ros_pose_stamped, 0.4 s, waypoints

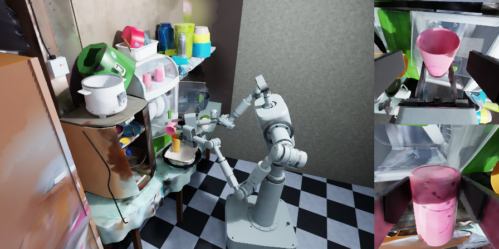R 747 -106 340, 99 4 -16, -16 1 -99, 65. L 707 -8 347, 78 -61 -14, 16 -2 99, 88. Base. Camera 461 1326 1238, 11 -85 -52, -99 -13 0
right_pose: {position: {x: 0.7472, y: -0.1061, z: 0.3403}, orientation: {x: -0.544, y: 0.532, z: -0.444, w: 0.473}}
right_gripper: {position: 0.0654}
left_pose: {position: {x: 0.7070, y: -0.0083, z: 0.3469}, orientation: {x: 0.665, y: 0.357, z: 0.263, w: 0.601}}
left_gripper: {position: 0.0878}
base: {forward: 0.0000, left: 0.0000, turn_left: 0.000}

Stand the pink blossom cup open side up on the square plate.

right_pose: {position: {x: 0.7475, y: -0.1064, z: 0.3409}, orientation: {x: -0.543, y: 0.531, z: -0.445, w: 0.474}}
right_gripper: {position: 0.0612}
left_pose: {position: {x: 0.7309, y: -0.0150, z: 0.3492}, orientation: {x: 0.659, y: 0.365, z: 0.261, w: 0.604}}
left_gripper: {position: 0.0880}
base: {forward: 0.0001, left: 0.0000, turn_left: 0.001}
